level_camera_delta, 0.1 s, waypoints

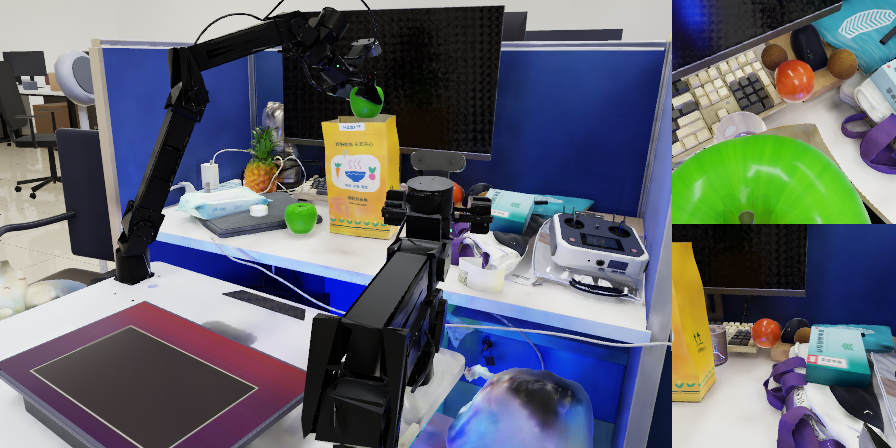R 177 227 875, 29 -11 95, 96 1 -29, 88. L 72 94 1261, 67 61 42, 53 -1 -85, 77. Camera 412, 0 30 96, 100 0 0

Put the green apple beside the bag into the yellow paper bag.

R500500500 L505506504501502500459
